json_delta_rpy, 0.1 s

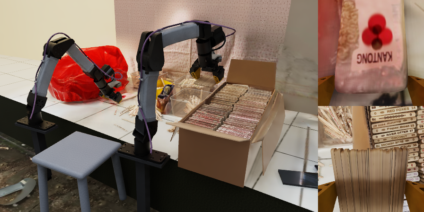R 320 -455 265, 34 -8 -94, -18 -98 2, 85. L 461 165 13, 54 -12 -83, -22 -98 0, 93. Camera -809 -776 614, 83 41 -38, 45 -90 0

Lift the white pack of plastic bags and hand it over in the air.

{"right": {"position": {"x": 3.6, "y": -7.7, "z": -1.7}, "rotation": {"roll": 0.0, "pitch": 0.1, "yaw": -0.2}, "grip": 0.47}}
